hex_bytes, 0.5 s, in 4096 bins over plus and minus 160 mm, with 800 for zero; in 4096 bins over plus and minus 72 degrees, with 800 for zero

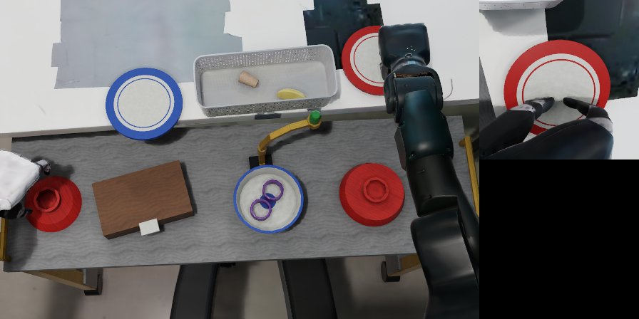R 260 991 482, 0 99 15, -4 -15 99, 11, tips -3 98 167, -4 136 176, -13 98 123, -34 102 116, -48 104 110. L -359 1012 236, -3 100 -7, 47 7 88, 65, tips 1 107 135, 1 196 135, 10 127 91, 27 127 89, 49 130 87. Camera 1004, 0 96 28, 100 0 0

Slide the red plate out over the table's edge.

7F477C7EB800800800E8D8008008008008008008008008008008008008008008008037FE80280B7FB805189800800800800800800800800800800800800800800800
